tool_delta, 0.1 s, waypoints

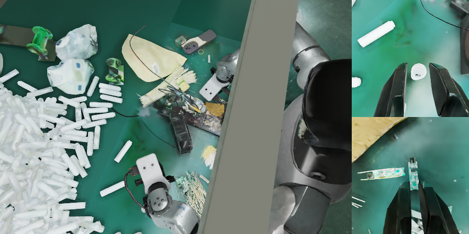R 156 693 344, 0 100 1, -68 -1 73, 8. L -71 611 63, -24 71 66, 94 0 35, 24. Camera 705, 0 95 33, 100 0 0

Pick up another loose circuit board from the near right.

R505493468510512494492 L515511484496504507501
